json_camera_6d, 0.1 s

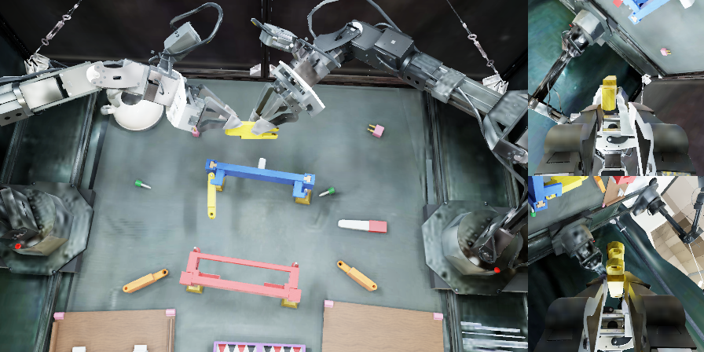R -16 -84 697, -77 62 13, 28 51 -81, 14. L -50 -96 686, 88 20 43, -28 -51 81, 27. Camera 924, 1 -35 -94
{"right": {"position": [-0.016, -0.084, 0.697], "rotation": [0.572, 0.591, 0.569, 0.282, 0.511, -0.812], "gripper": 0.014}, "left": {"position": [-0.050, -0.096, 0.686], "rotation": [-0.379, 0.836, 0.396, -0.281, -0.512, 0.812], "gripper": 0.027}}

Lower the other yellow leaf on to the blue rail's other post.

{"right": {"position": [-0.013, -0.091, 0.699], "rotation": [0.565, 0.603, 0.563, 0.268, 0.512, -0.816], "gripper": 0.000}, "left": {"position": [-0.059, -0.098, 0.683], "rotation": [-0.381, 0.835, 0.396, -0.282, -0.513, 0.811], "gripper": 0.028}}
